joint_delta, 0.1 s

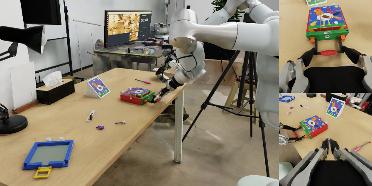R joints 66 44 -132 96 104 6 -15, 610 -194 114, 57 54 -62, 71 -71 4, 11. L joints -34 -69 93 -107 -132 -13 -59, 545 -4 18, 68 -9 -73, -13 -99 1, 87. Camera 121 1120 484, 40 -86 -33, -91 -42 0

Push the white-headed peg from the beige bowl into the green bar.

R459483524523485570528489 L500500500500500500500490
